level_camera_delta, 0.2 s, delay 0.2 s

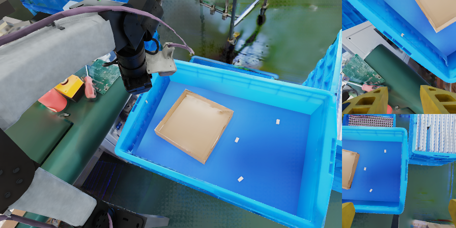R 303 246 105, 16 86 48, 95 0 -31, 94. L -160 426 335, -22 94 28, 26 33 -91, 32. Camera 744, -14 87 46, 99 16 0

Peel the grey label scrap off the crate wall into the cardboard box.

L505608528467562544499
